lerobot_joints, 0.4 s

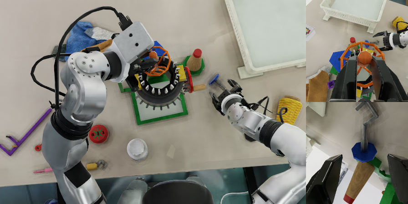R joints -99 -69 120 -9 -98 -16 20, 361 -174 48, 70 8 -71, -57 66 -49, 55. L joints -118 46 -42 27 -30 81 -71, 343 33 341, 38 -69 -61, -88 -48 0, 16. Camera 90 39 927, 26 -1 -96, -4 -100 0
{"right_j1.pos": -98.9, "right_j2.pos": -68.5, "right_j3.pos": 120.4, "right_j4.pos": -8.8, "right_j5.pos": -97.6, "right_j6.pos": -15.6, "right_j7.pos": 19.6, "right_grip.pos": 68, "left_j1.pos": -117.9, "left_j2.pos": 46.3, "left_j3.pos": -41.5, "left_j4.pos": 27.1, "left_j5.pos": -30.5, "left_j6.pos": 80.8, "left_j7.pos": -71.4, "left_grip.pos": 19}

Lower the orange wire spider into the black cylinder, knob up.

{"right_j1.pos": -98.9, "right_j2.pos": -68.5, "right_j3.pos": 120.4, "right_j4.pos": -8.8, "right_j5.pos": -97.6, "right_j6.pos": -15.6, "right_j7.pos": 19.6, "right_grip.pos": 69, "left_j1.pos": -114.8, "left_j2.pos": 44.1, "left_j3.pos": -42.1, "left_j4.pos": 23.7, "left_j5.pos": -33.0, "left_j6.pos": 82.7, "left_j7.pos": -65.8, "left_grip.pos": 0}
